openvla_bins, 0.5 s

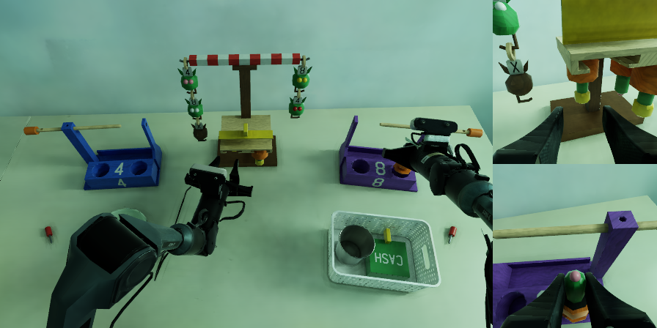R 397 -33 776, 16 -27 95, 98 15 -12, 21. L -50 -1 814, 23 -73 65, 97 18 -15, 43. Camera 766, -2 -56 -83

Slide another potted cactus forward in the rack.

129 135 139 129 131 127 27 134 111 142 127 129 127 107
